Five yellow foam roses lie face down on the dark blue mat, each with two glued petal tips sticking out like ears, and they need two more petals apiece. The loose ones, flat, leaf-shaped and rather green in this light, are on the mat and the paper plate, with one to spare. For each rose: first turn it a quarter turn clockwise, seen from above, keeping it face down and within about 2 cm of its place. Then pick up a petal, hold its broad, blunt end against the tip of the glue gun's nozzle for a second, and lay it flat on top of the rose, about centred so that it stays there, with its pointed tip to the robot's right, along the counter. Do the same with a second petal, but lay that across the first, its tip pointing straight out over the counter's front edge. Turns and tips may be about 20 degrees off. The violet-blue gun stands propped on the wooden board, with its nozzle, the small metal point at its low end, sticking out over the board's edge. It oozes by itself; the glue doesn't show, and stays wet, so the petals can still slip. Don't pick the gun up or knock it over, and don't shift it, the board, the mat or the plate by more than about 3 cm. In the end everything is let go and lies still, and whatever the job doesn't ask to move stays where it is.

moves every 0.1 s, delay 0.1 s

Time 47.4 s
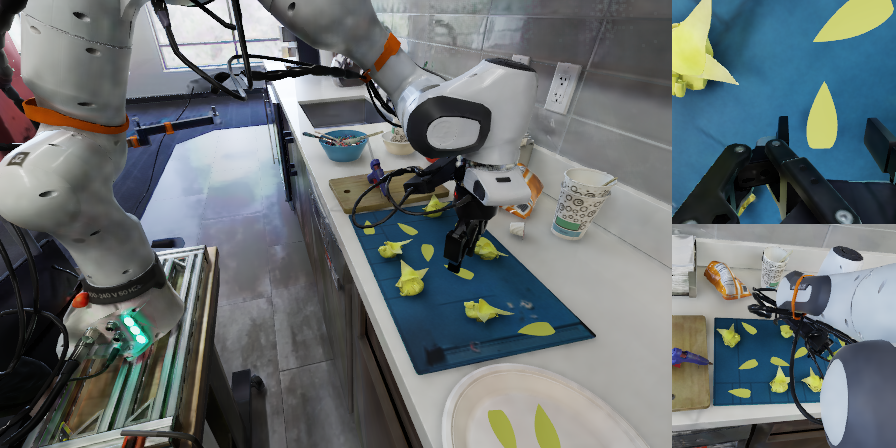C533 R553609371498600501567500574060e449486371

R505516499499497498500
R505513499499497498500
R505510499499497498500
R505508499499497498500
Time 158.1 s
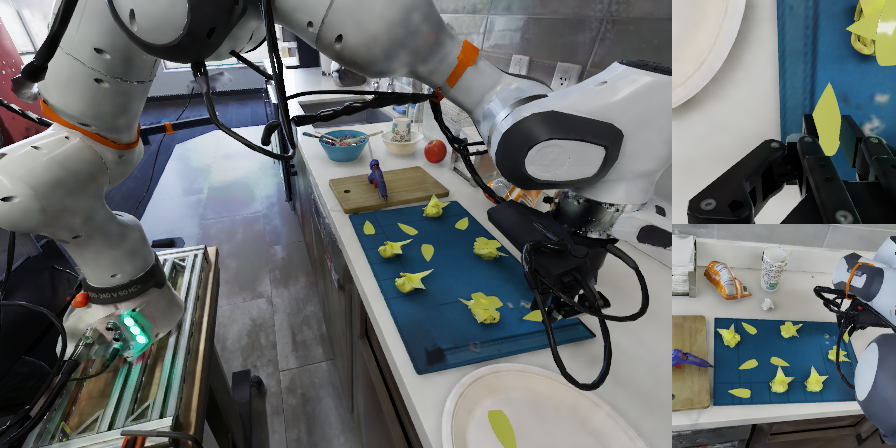C533 R574604337501600501483499599024e461499356

R476486536499480501490
R473493537498479501490
R472497535497478500490
R474498534497478499490
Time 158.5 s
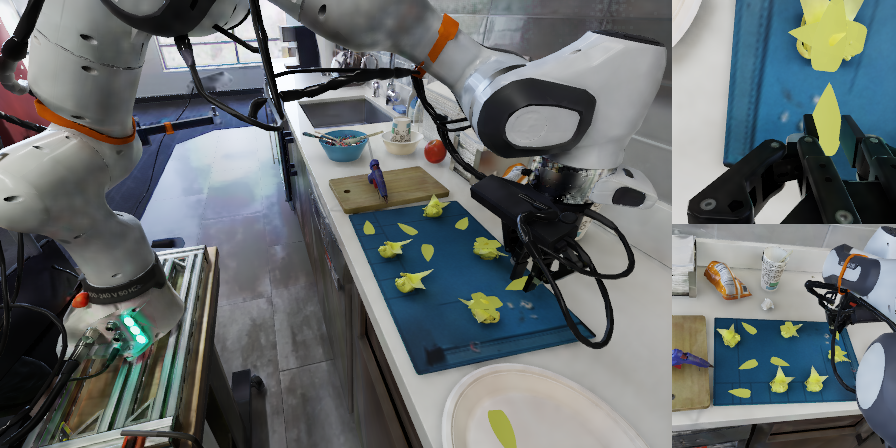C533 R569599349499600503464497593024e456493359

R475499533497478499490
R475498533497478498490
R476498532497478498490
R477497533496478497490
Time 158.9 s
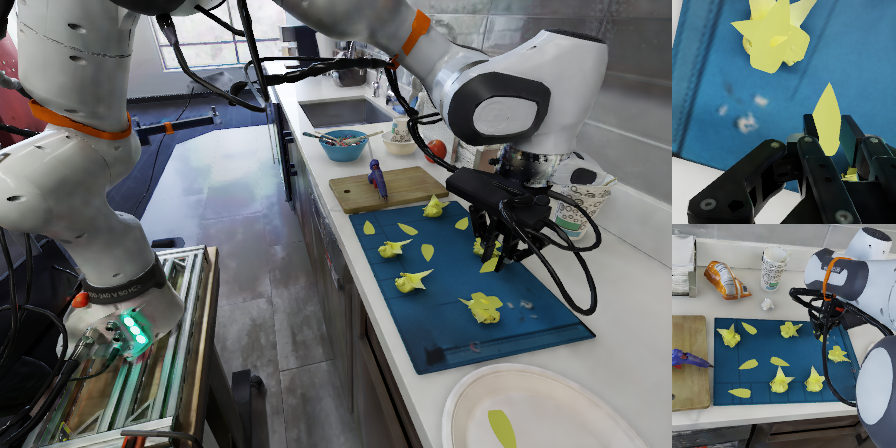C533 R562599361498600503445496583024e452488361

R478497533497478497490
R478497533497478497490
R478497533497478497490
R479497532497478497490
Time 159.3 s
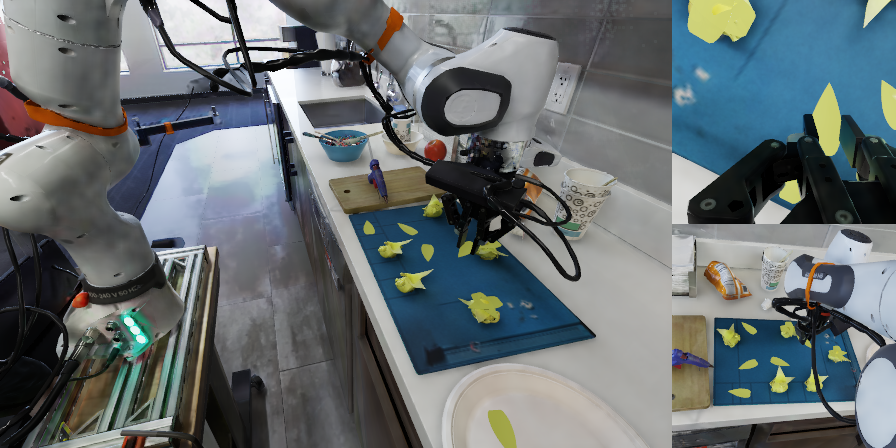C533 R555600373498600503428496569024e447484364

R480497533497478497490
R480497533497478497490
R481497534497478497490
R481497534497478497490
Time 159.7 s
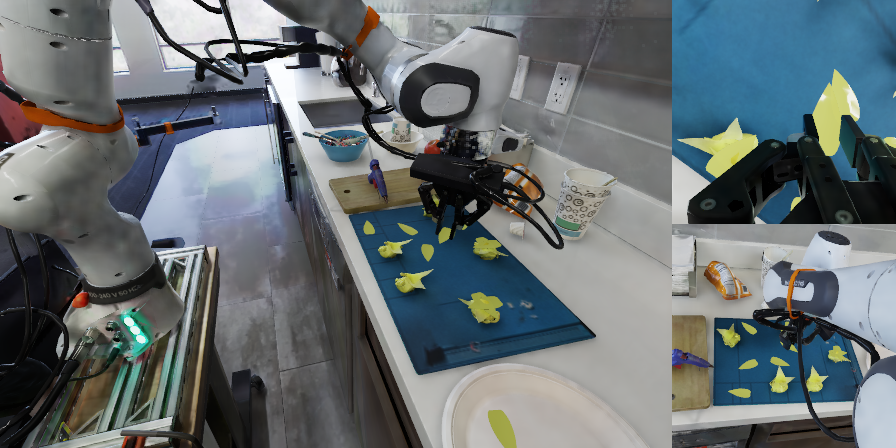C533 R547600385497600503415496552024e443481366

R482497534498478497490
R483497534498478496490
R483497534498478496490
R483497534498478496490
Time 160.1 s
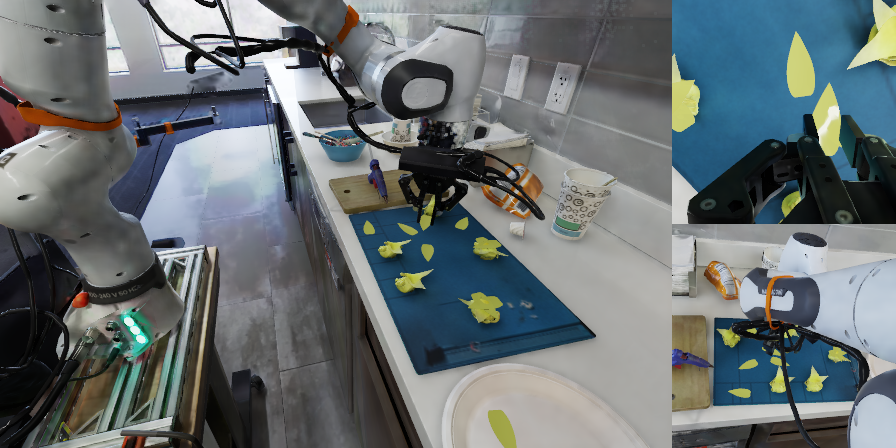C533 R540600397497600502405496532024e440479369

R483497535498478496490
R484497535498478496490
R484497535498478496490
R485500535498478496490
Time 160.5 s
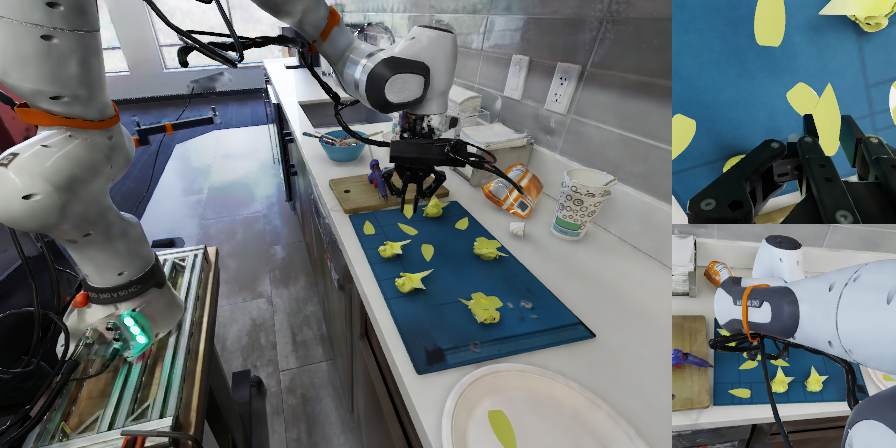C533 R533600410497600502401497511024e437478371

R485502535499478496490
R489511531499479496490
R493517524499482496490
R499515515499487496490
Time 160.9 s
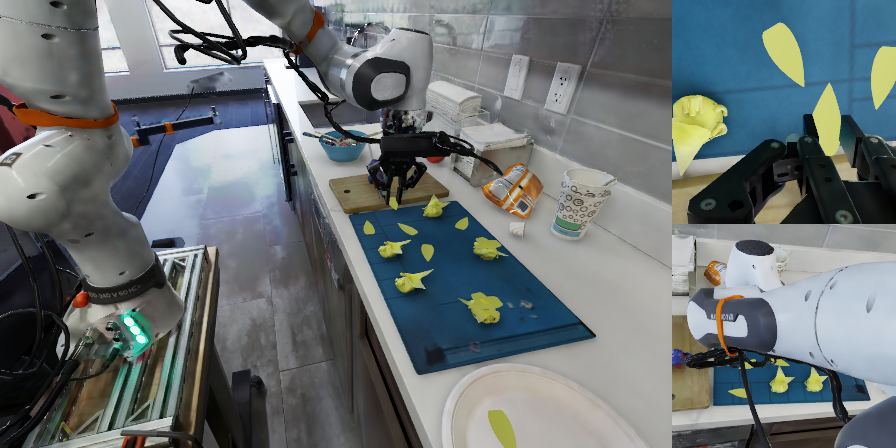C533 R526601421497600501401497490024e435477374

R505518509499492497490
R509519505499495497490
R511520505499497497490
R511517505500498497490
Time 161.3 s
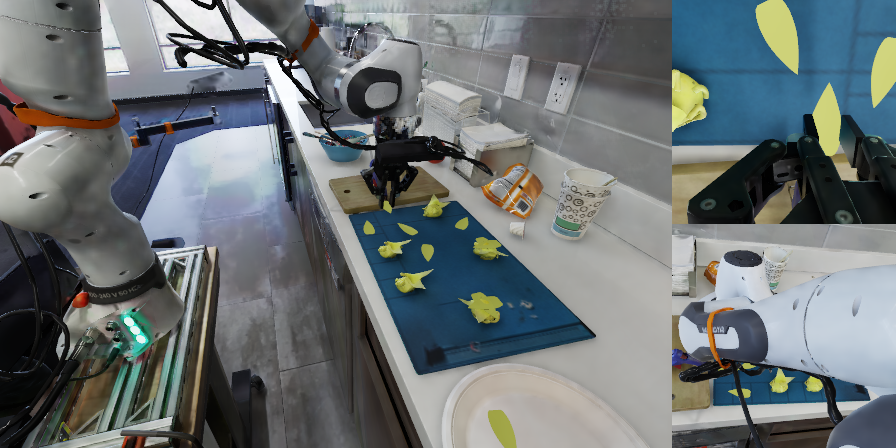C533 R524606423497600500402497482024e436478375

R511514507500499497490
R511511508500499497490
R510509509499499497490
R510508509499499497490
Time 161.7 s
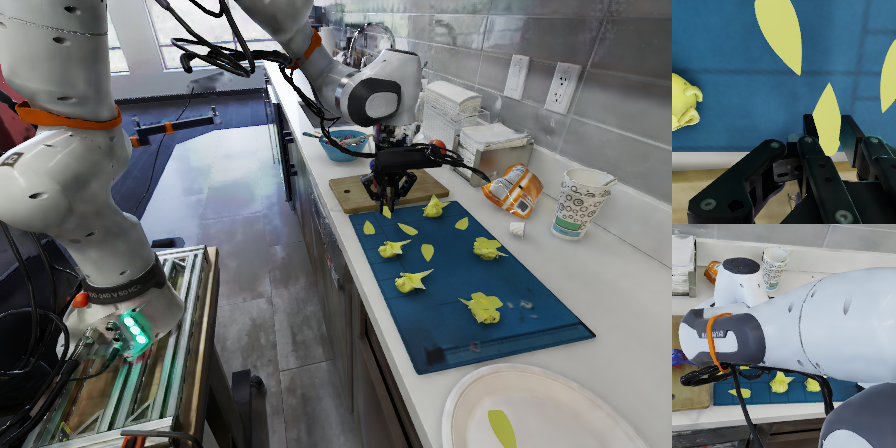C533 R524610424497600501402497481024e438479375

R510506511499500497490
R511505512499500497490
R512504510500501496490
R513503509500501496490
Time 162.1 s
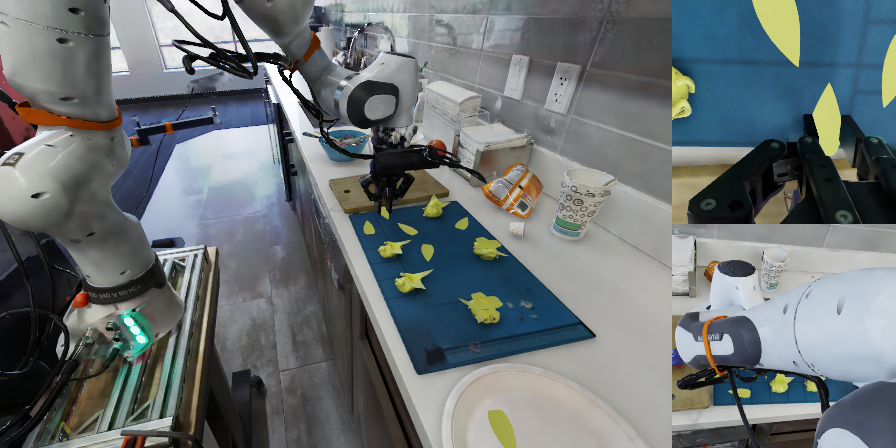C533 R523611426497600501402497479024e439480376

R514502506499501496490
R513502505499501497490
R513502505499501497490
R513502505499502497490
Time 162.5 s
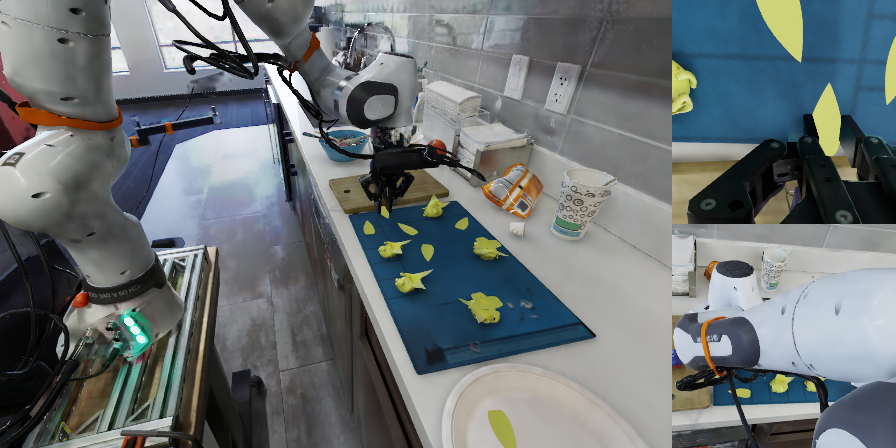C533 R523611426498600501402498479024e439480376

R511502505
R508502504
R505502502
R503501501
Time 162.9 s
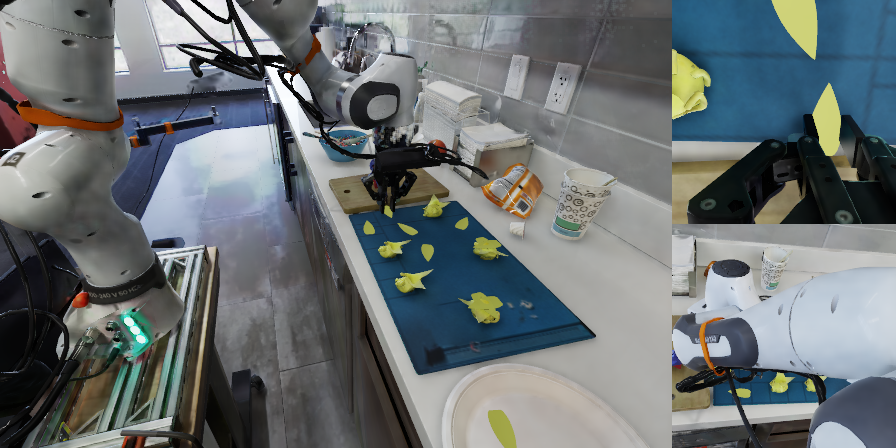C533 R526612428500600500402500480024e440481376

hold
hold
R499499498
R499499498
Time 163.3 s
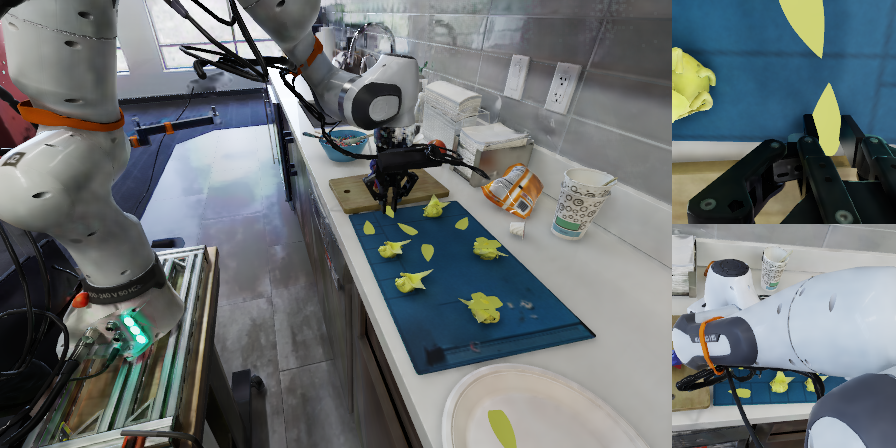C533 R526612428500600500402500481024e441481377

R499499498
R499499498
R499499499
R499499499
R499499499
R499499499
R499499499
R498499499
R498499500
R498499499
R499499499
R499499499
R499499499
R500497499
R501494500500499499490
R501493500
R502492500
R501492500500499499490
R501493499
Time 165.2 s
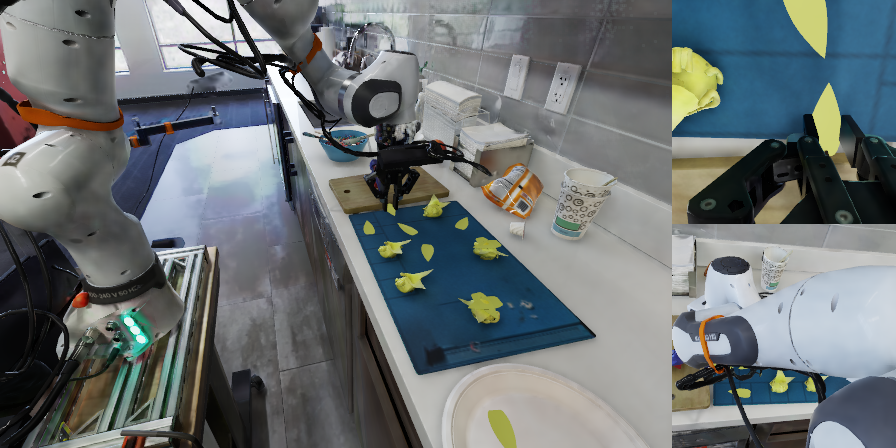C533 R527610428501600500402501481024e440481377

R500496499
R499498499
R499499499
hold
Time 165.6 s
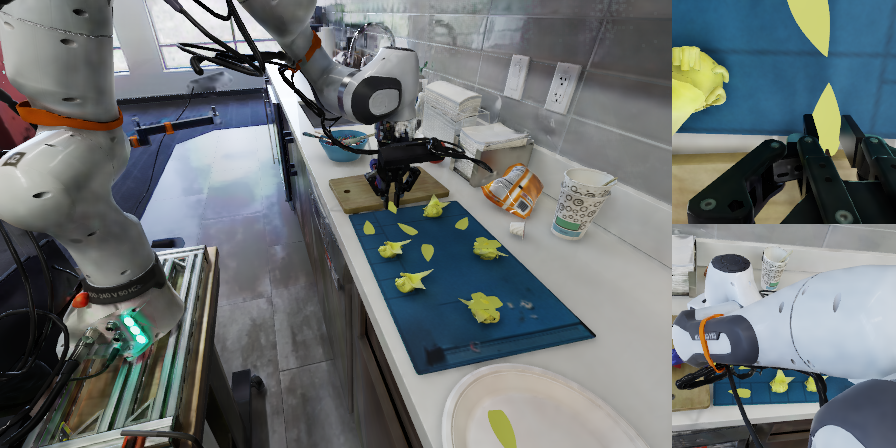C533 R528609428502600500402502481024e440481376

hold
hold
hold
hold
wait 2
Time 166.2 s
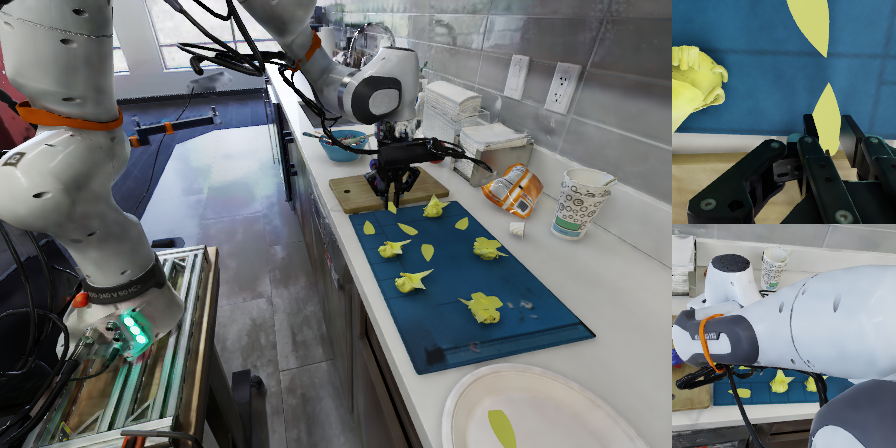C533 R528609428502600500402502480024e440480376

hold
hold
hold
hold
hold
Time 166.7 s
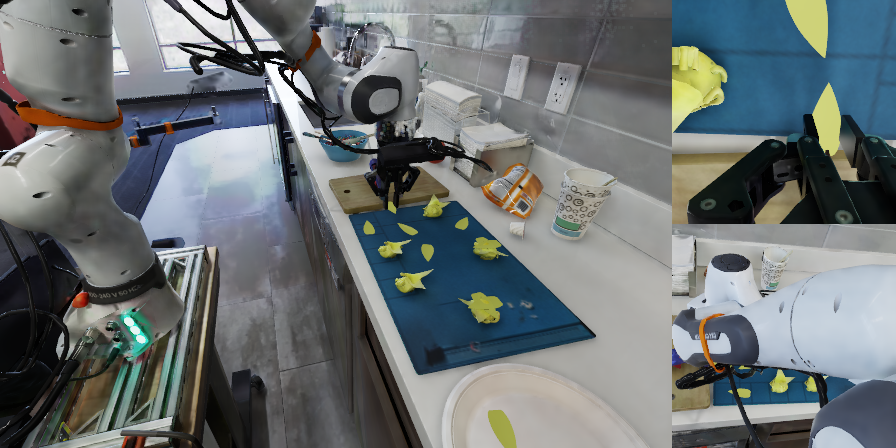C533 R527609428502600500402502480024e440480376

hold
hold
hold
hold
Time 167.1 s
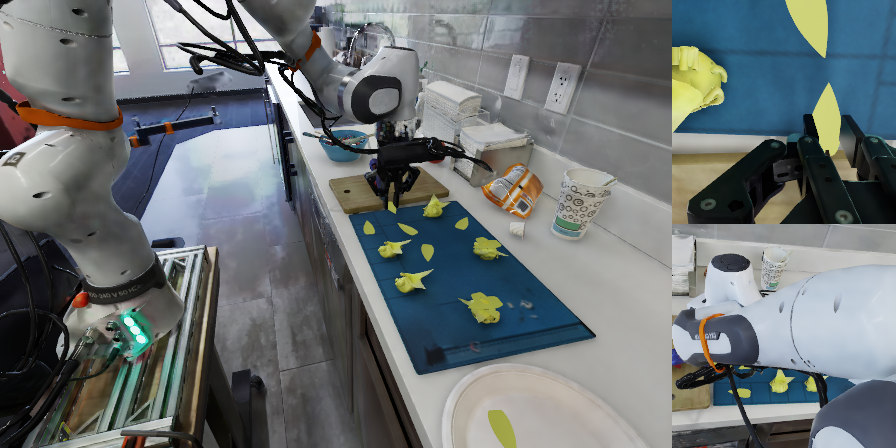C533 R527609428502600500402502480024e440480376

hold
hold
hold
hold
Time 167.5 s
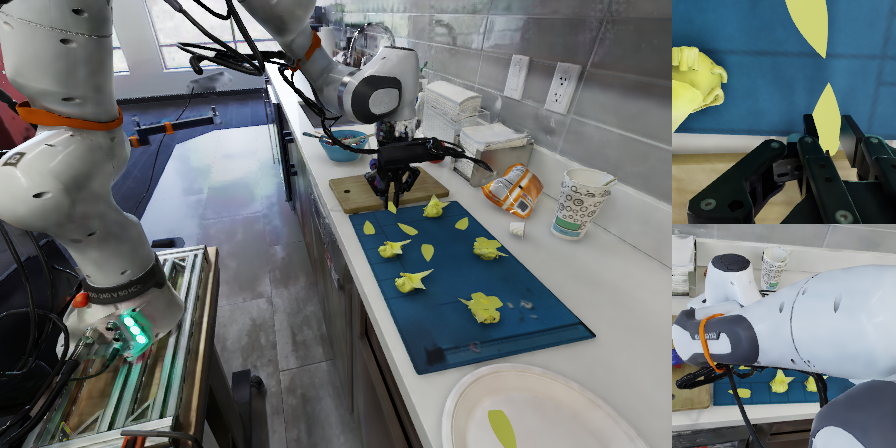C533 R527609428502600500402502480024e440480376

R501502501
R503505501
R503506498
R503508494501500501490
R504507490
R504505487
R503496489
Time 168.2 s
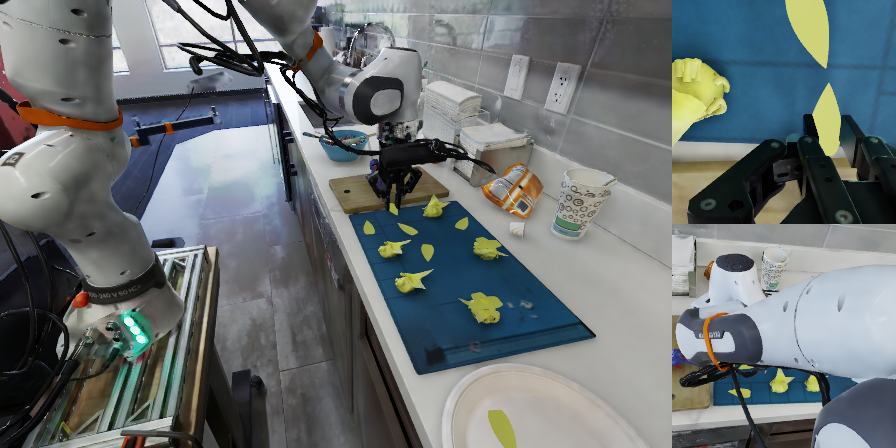C533 R529609425502600500402502480024e440480376

R502487491500501502490
R499476490
R498467489
R497471480
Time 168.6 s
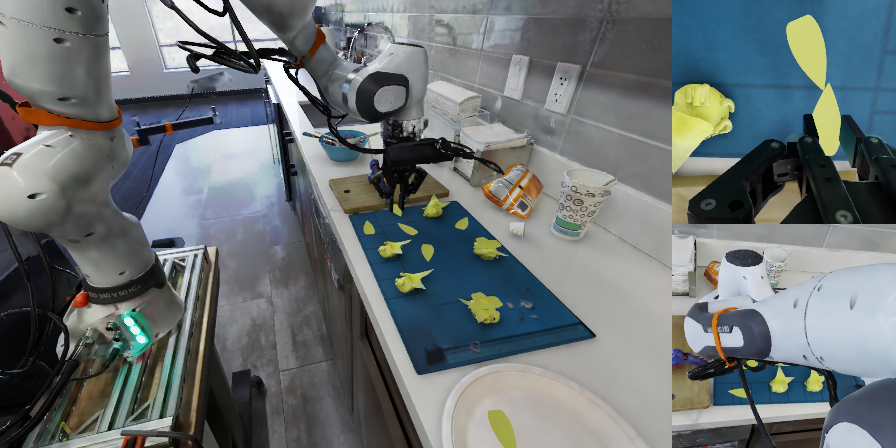C533 R530606421501600498402500480024e438479374

R496477471
R495488463
R492496459
R491500457
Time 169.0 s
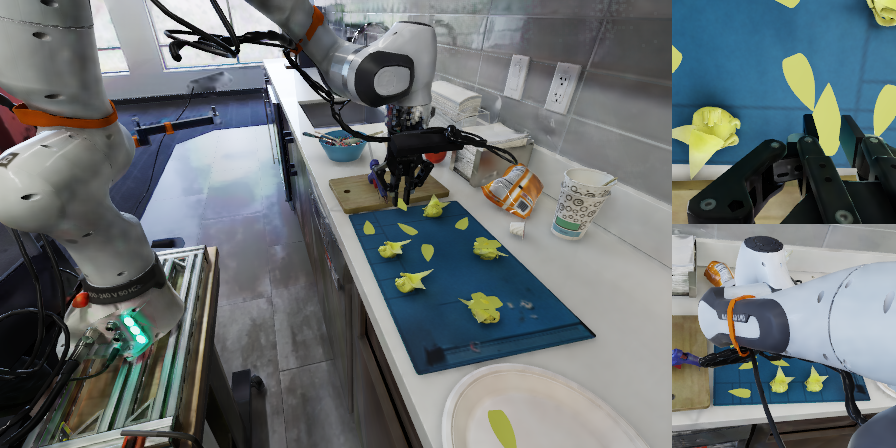C533 R531598412500600498402500480024e434476371

R491501458
R492501458
R493500459
R494500459503500499490
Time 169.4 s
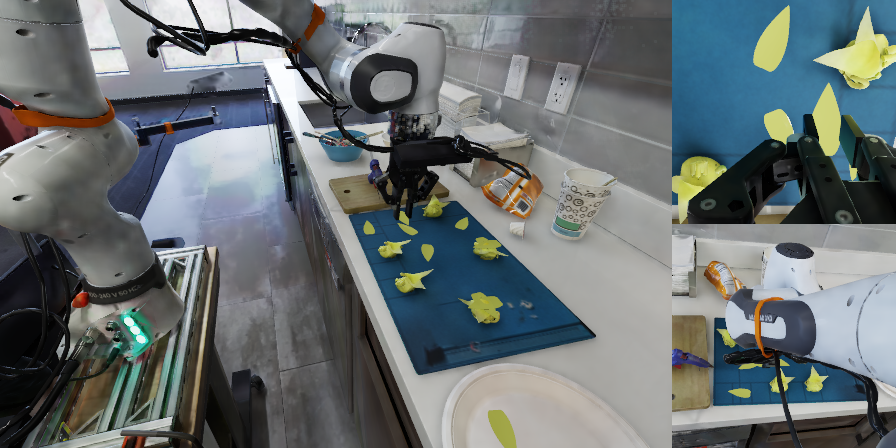C533 R529598398499600498402498480024e430474368

R495500460503500498490
R496500460503500498490
R496501460503500498490
R497501460503500498490
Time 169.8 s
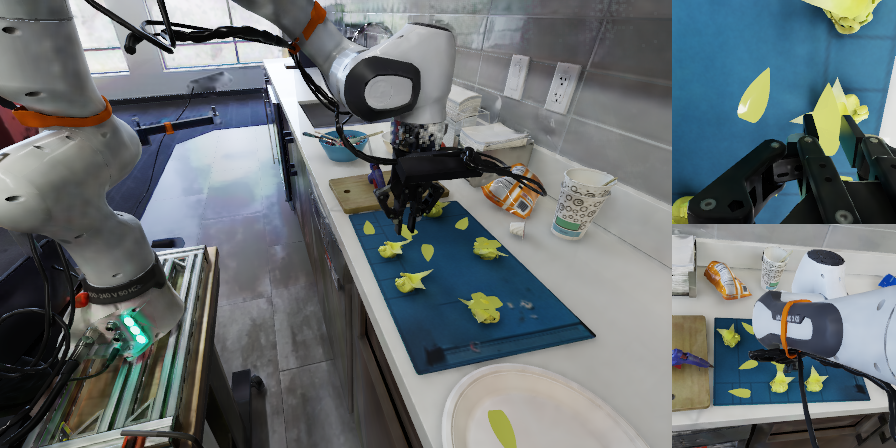C533 R528598384498600498402497480024e428473365

R497502460502500497490
R498503462502501497490
R498504467502501497490
R499504478503501497490
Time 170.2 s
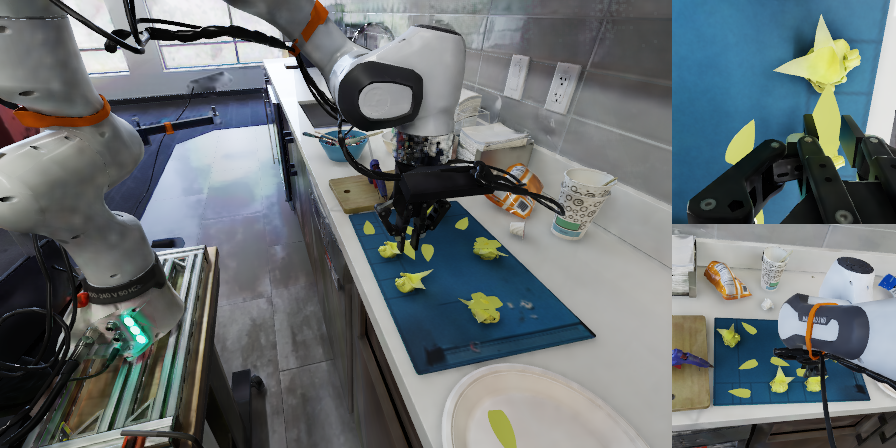C533 R527598370497600498402497479024e426472363

R500507484503500497490
R501509488502500497490
R501510489502500497490
R502508493502501497490
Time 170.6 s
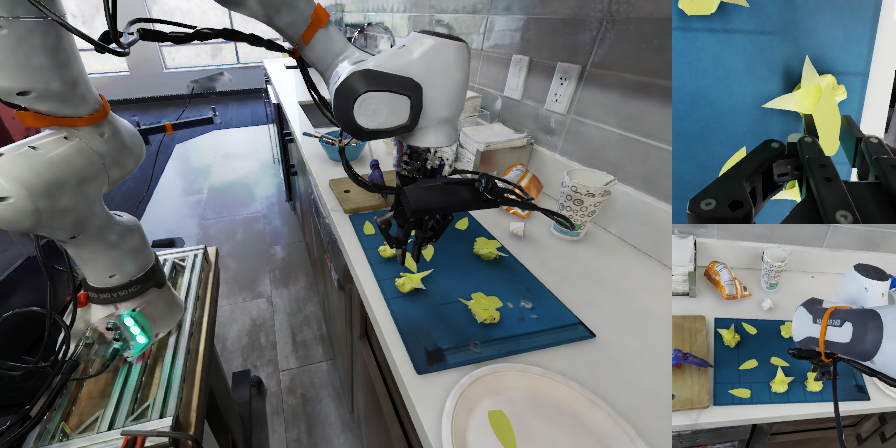C533 R526599363498600498402497479024e425472362

R502510497502501497490
R503512500502501498490
R504514502502501498490
R505515502502501498490
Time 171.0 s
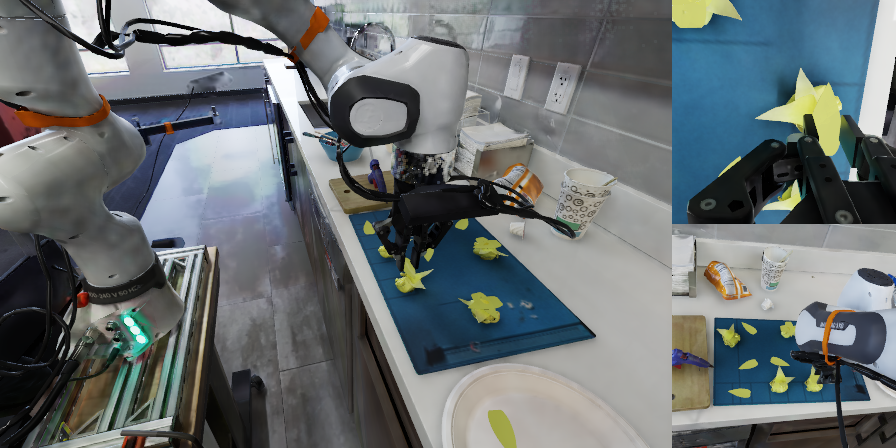C533 R525601361498600499402498479024e426472361

R506516502502501498490
R506517502502501498490
R506514502502501497490
R506511502502501497490
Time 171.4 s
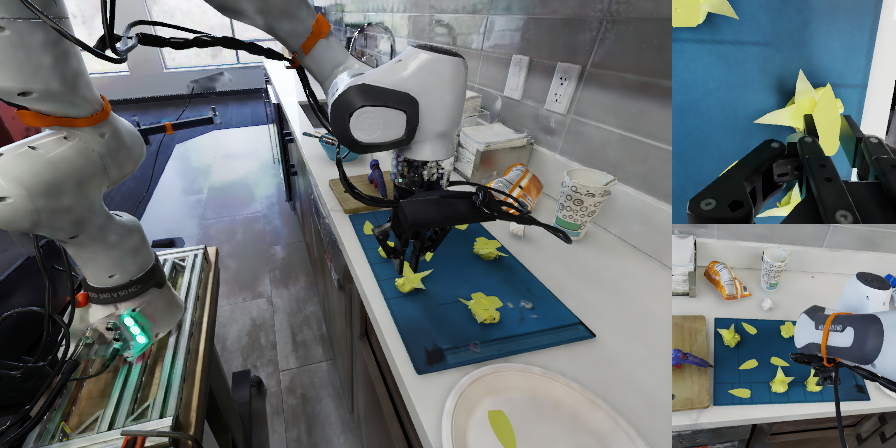C533 R525603361498600499402497479024e427472361

R505509502502501498490
R505507502
R505507501
R505507502
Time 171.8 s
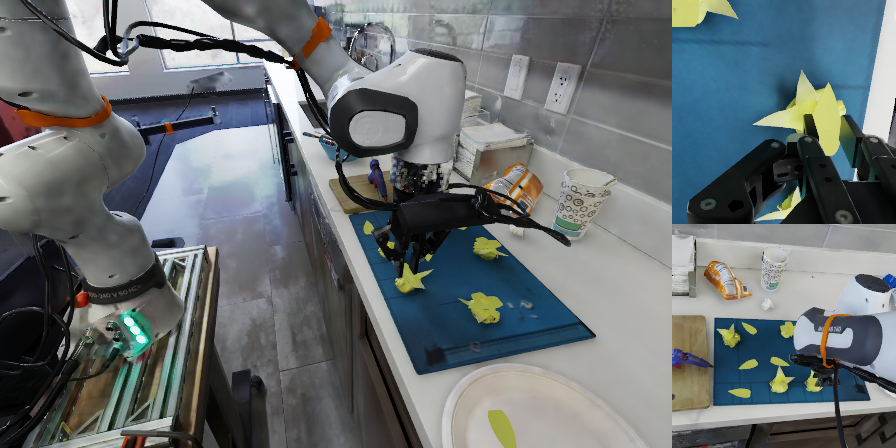C533 R525604361498600499402498479024e427473361

R505506502
R503505502
R502503502
hold
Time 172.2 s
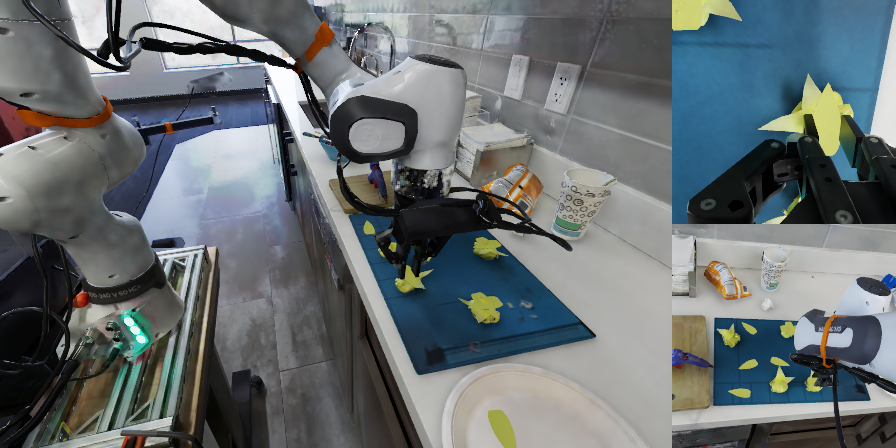C533 R526605361499600500402499480024e428473361

hold
R500498501
hold
hold
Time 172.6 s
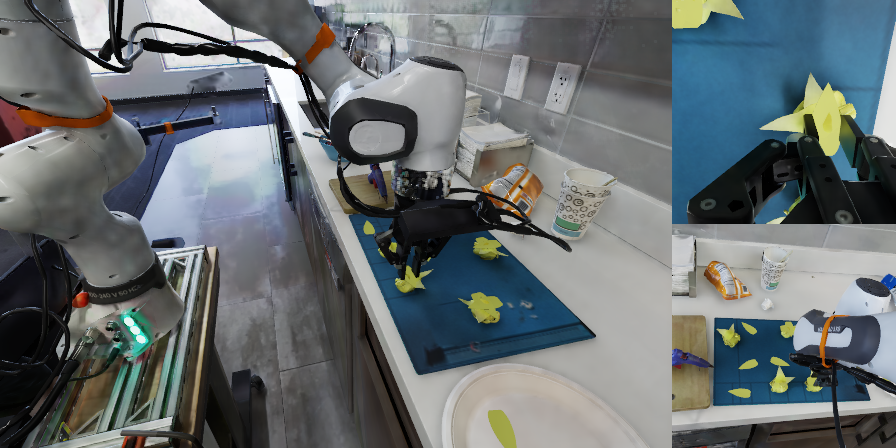C533 R526606362499600501402500480024e429473361

hold
hold
hold
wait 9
R499501500500500500536
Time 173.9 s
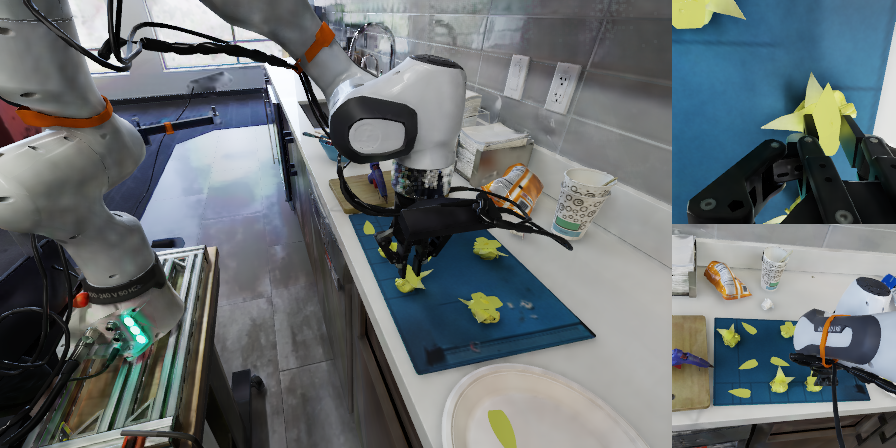C533 R527605362500600501402500480024e429473361

R499501500500500500536
R499501500500500500536
R499501500500500500527
R499500500500500500518
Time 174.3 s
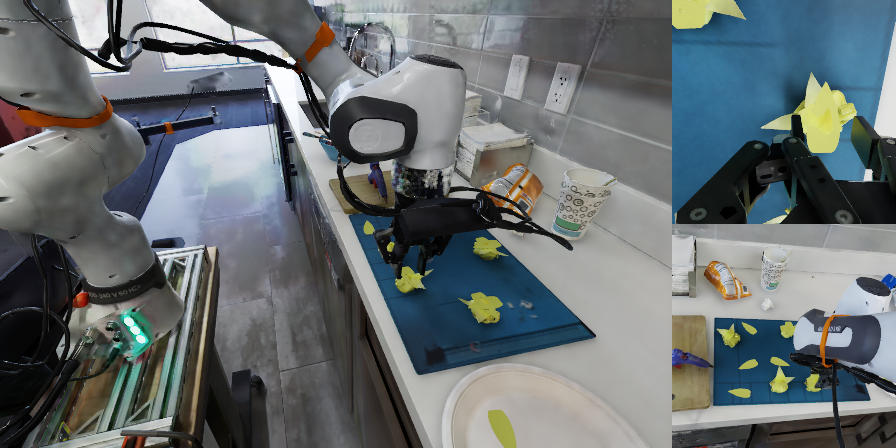C533 R527605362500600501402500480046e429473361

R499500500500500500509
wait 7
R500492500
R500484500
R502478491500501500500
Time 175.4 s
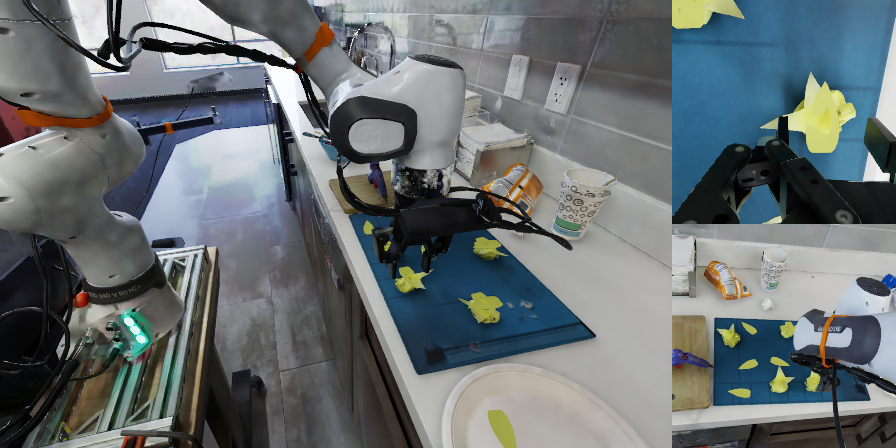C533 R527605362500600501402500480060e428473361

R504474482500502500500
R508479469500503501500
R512485460500503501500
R514493455500503501500
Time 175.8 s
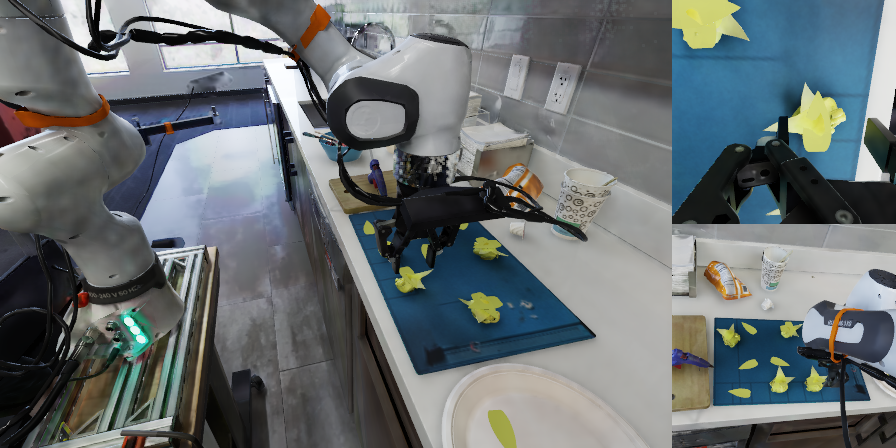C533 R527599357501600500402501482060e425472360

R516499454500503502500
R518502455500504502500
R520505456501504502500
R521507456501503502500
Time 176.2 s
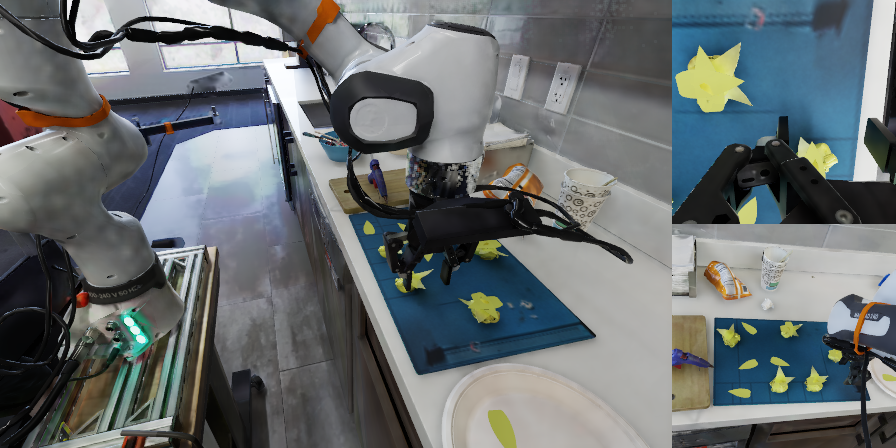C533 R530596343502600500401502486060e426472358

R521507455501503502500
R521507455501503502500
R522507455501503502500
R522507455501503502500
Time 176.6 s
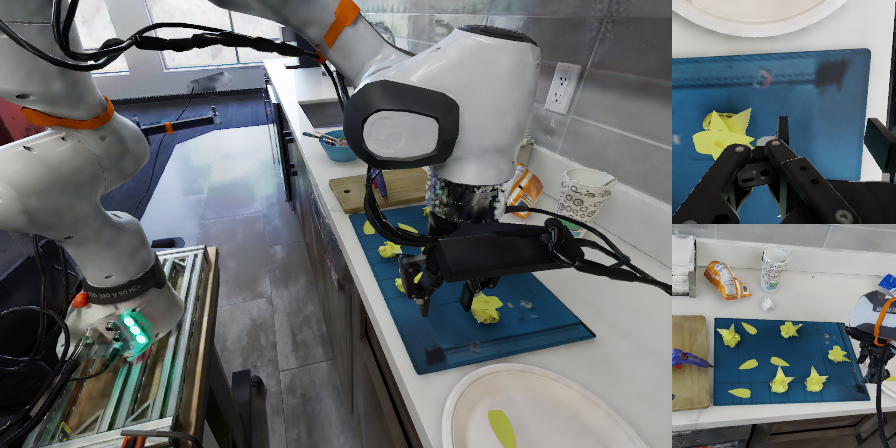C533 R534596330502600500401502489060e430474355

R522507455501503502500
R521508454501504502500
R521508454501504503500
R521510454501503503500
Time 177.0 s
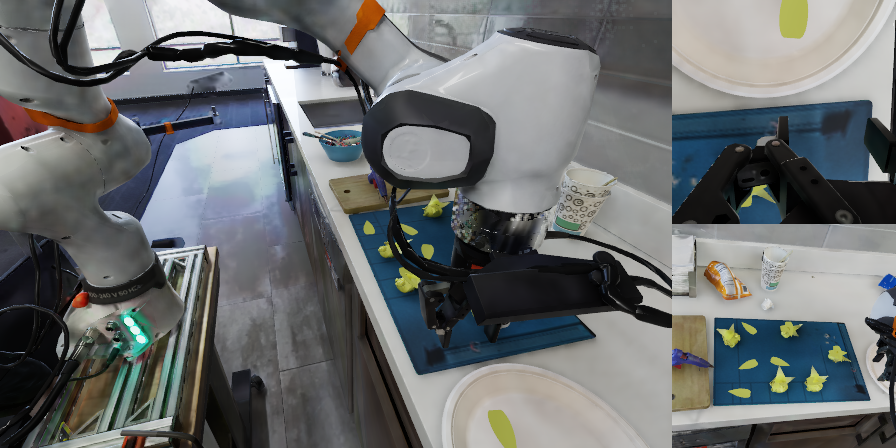C533 R537596317502600500400502492060e435477351

R522512455501503502500
R521520458501503502500
R519525462501503502500
R515524473501502502500
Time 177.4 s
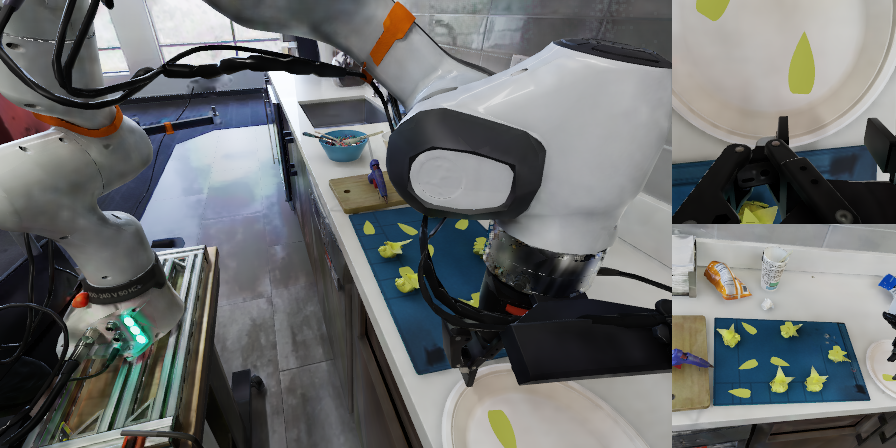C533 R541598304502600500400502495060e440481347

R513526482
R511526490
R510525493
R509520494
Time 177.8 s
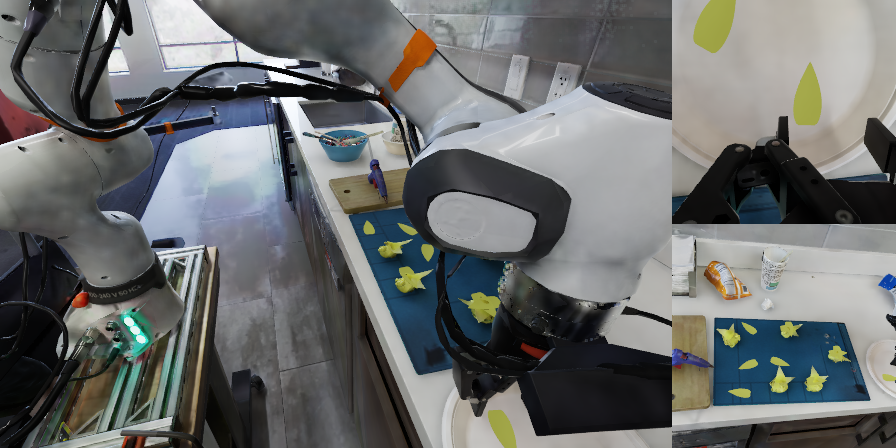C533 R543604300500600500400500497060e444485344

R509519494
R509517494
R509517494
R509518494
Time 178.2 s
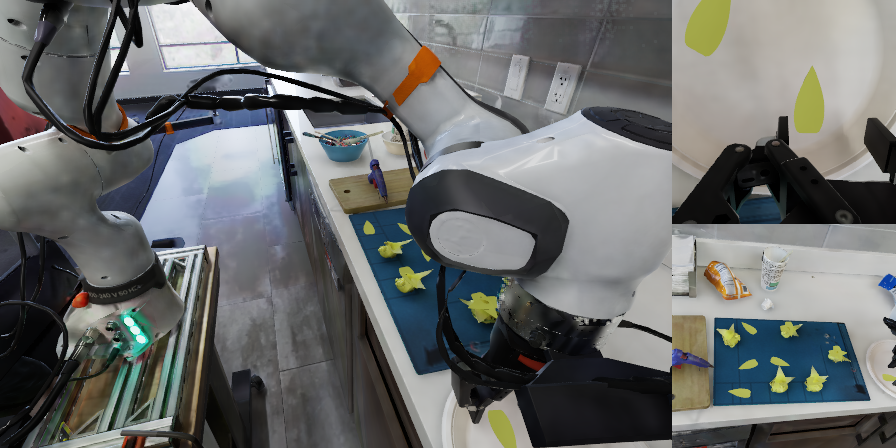C533 R543607300499600501400499497060e446487343

R509515494
R509516494
R509516494
R509515494
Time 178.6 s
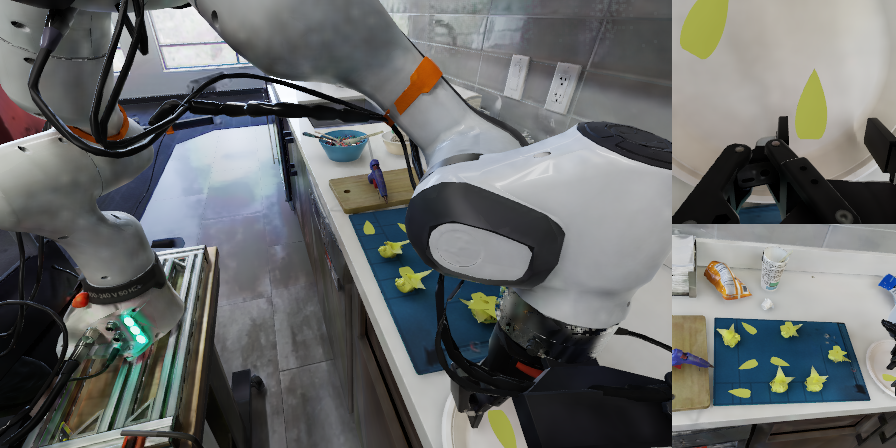C533 R543610300499600501400499497060e447488343

R508513495
R508510495
R508508495
R508508495
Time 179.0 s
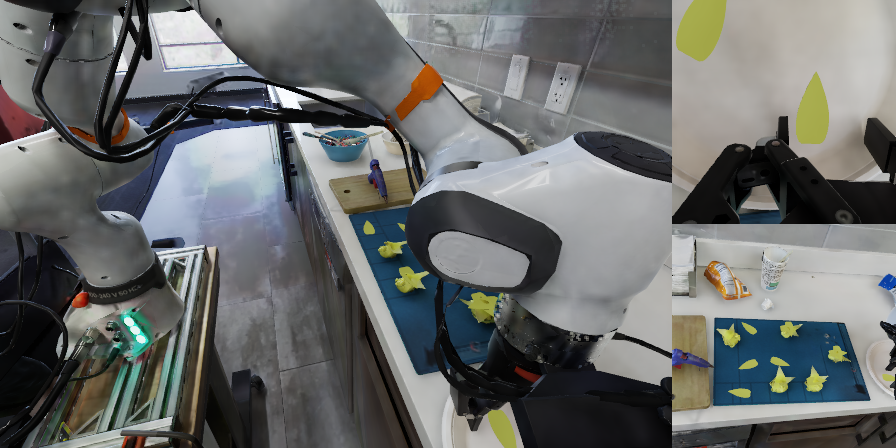C533 R543611300499600500400499497060e448488342

R508508495
R507508495
R506506497
R504503499
R502501501
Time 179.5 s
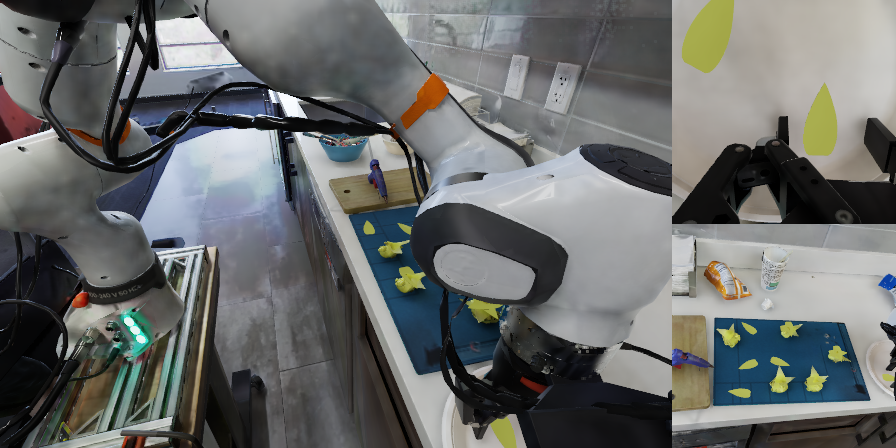C533 R544613298500600500400500497060e449490341

R501499501
R500498501
R499498501
R498499501
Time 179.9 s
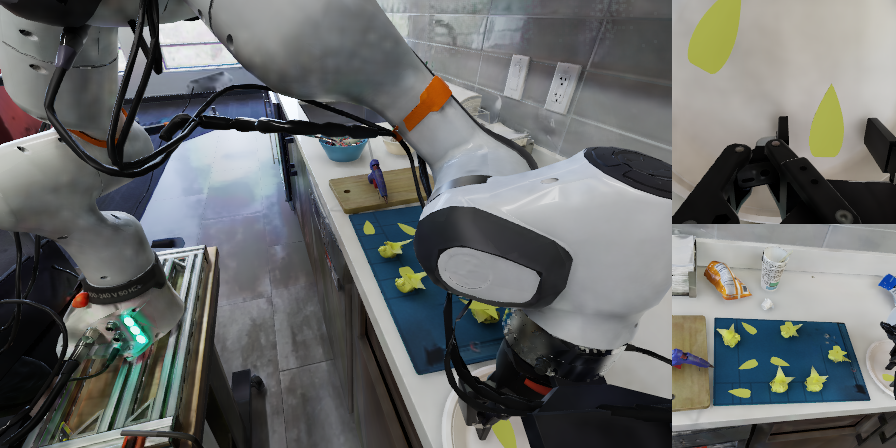C533 R545614298500600501400500497060e450491341

R498499501
R498499501
R498499501
R498499501
R498499501
R498499501
R498499501
R498499501
R498499501
R498499501
R498499501
R498499501
R498499501500500500460
R498499501500500500460
R498499500500500500460
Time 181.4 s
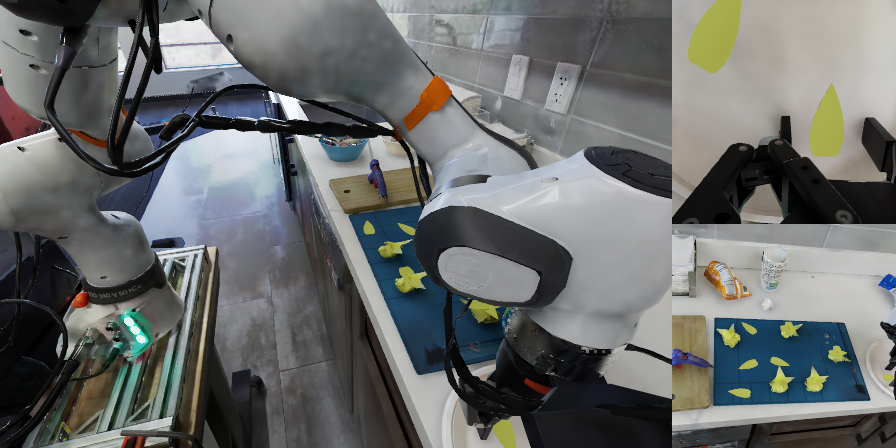C533 R545614298500600501400500497052e450490341

R499499500500500500460
R499500500500500500463
R499501500500500500472
R500501500500500500476
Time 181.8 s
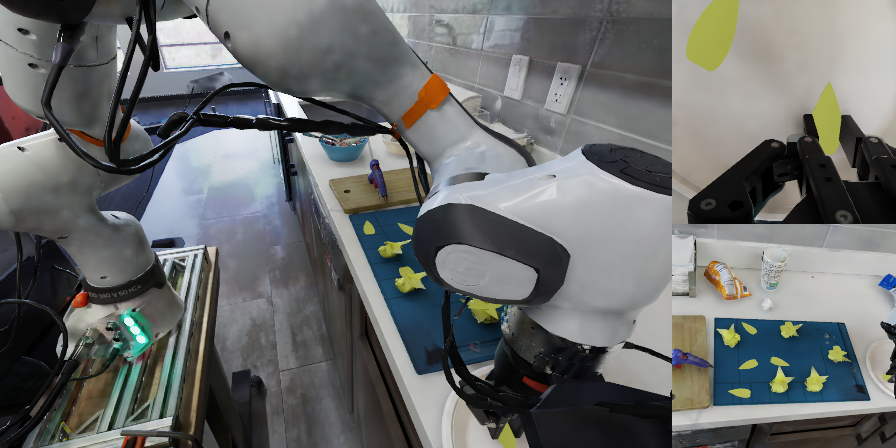C533 R545613298500600501400500497024e449490341

R500501499500500500476
R500501499500500500476
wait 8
R500493500
R500485500
R500472502
R500460504
R497458516
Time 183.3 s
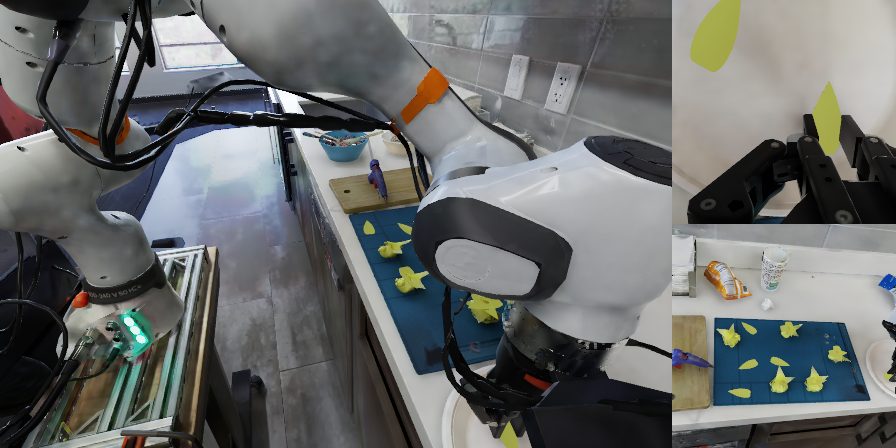C533 R545610298501600501400501497024e448489342

R496461527500499501490
R494472539
R491482546499499502490
R489491549
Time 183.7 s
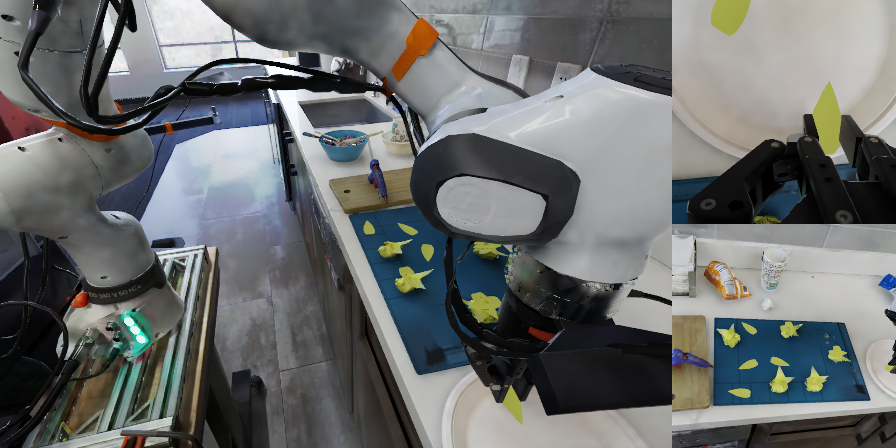C533 R545600305501600502400501495024e444484345

R487494549498499502490
R488496546
R489495544497499500490
R490495542497499499490
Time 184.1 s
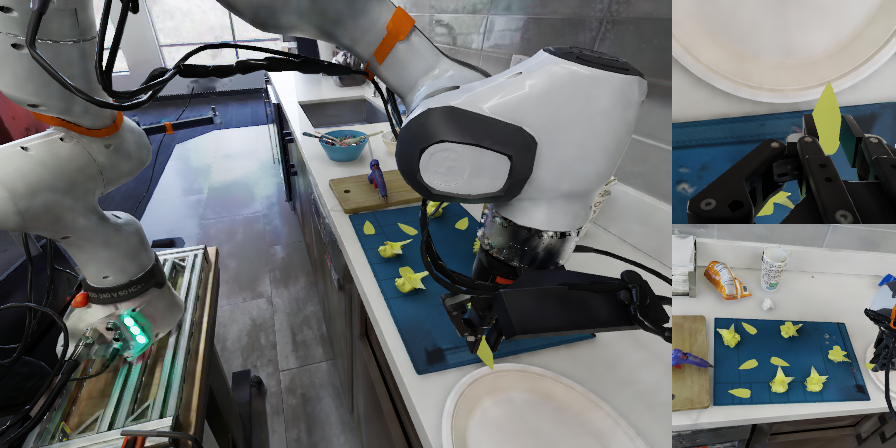C533 R543600321499600503400499493024e440481350

R491495542496499499490
R491495542496500499490
R492495542496500499490
R493495542496500499490
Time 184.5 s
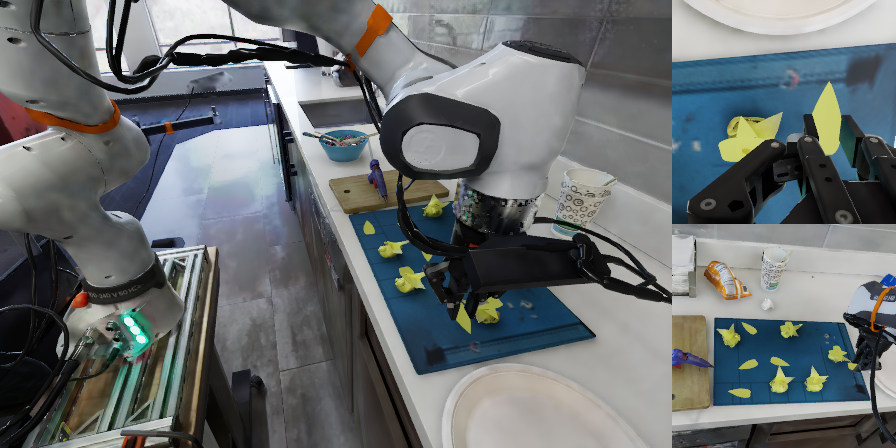C533 R540600335499600504400499491024e437478354

R493495542496499499490
R494495542496499498490
R494495542496499498490
R494495542496499498490
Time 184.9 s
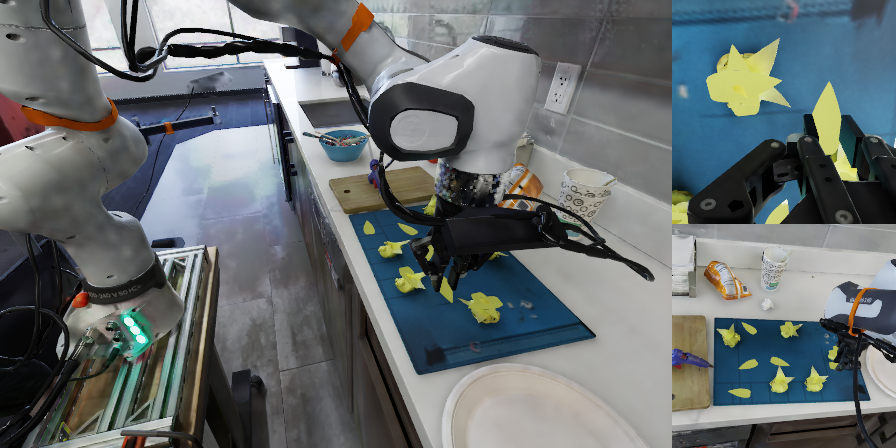C533 R538600349498600503401499489024e434476357

R494495542497499498490
R495495542497500498490
R495496542497500498490
R496496543497500498490
